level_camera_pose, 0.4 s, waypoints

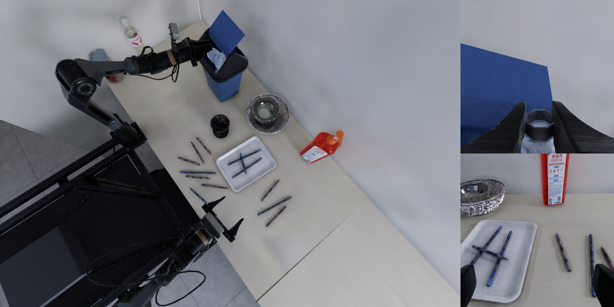R 4 737 -23, 71 30 64, 66 4 -75, 100. L -86 568 575, 95 -10 30, 26 -28 -92, 22. Camera 911, 0 97 26, 100 0 0
R501684244571530564566504425100 L479642394595490530526472408022

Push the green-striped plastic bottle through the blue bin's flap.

L479658395594508534534465413052
